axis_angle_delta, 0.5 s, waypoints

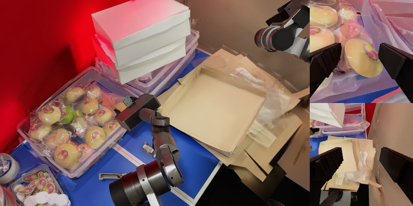R 372 -446 351, 54 -1 -84, -1 -100 1, 72. L 672 -2 48, 75 -20 -63, -14 -98 14, 68. Camera 190 397 902, 38 -46 -80, -77 -64 0

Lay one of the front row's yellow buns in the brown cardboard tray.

right position: -0.1 0.1 -0.2; rotation: 0.74 0.50 -0.46 0.2
left position: 0.2 1.8 -0.2; rotation: 1.00 0.00 0.07 0.3; gripper: 6.7
